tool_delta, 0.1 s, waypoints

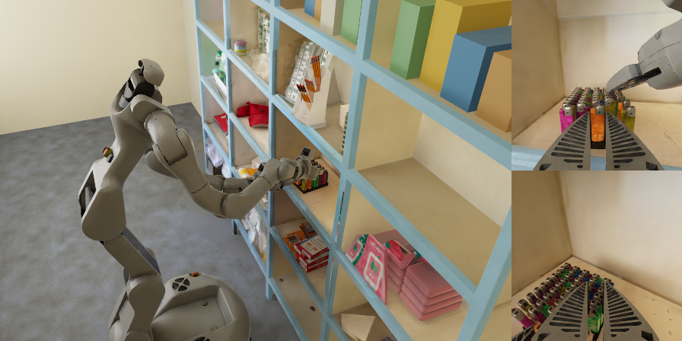R 284 1178 1727, 48 50 72, 83 -1 -56, 25. L 185 1210 1722, 86 16 49, 50 -1 -87, 23. Base. Camera 1269, 0 56 83, 100 0 0

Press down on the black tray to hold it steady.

R500500500500499499501 L500500500499499499508 B500500500
